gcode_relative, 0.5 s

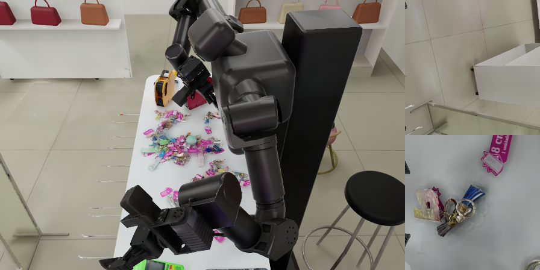R 11 -300 67, -44 -24 -86, 49 -87 0, 58. L 377 443 239, 76 -31 -58, -38 -93 0, 103. Camera 221 929 989, -9 -75 -66, -99 12 1

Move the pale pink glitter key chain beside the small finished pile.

T1 G91 G1 X-10.5 Y-6.0 Z-43.6 A-0.8 B2.0 C-2.1 S58.9
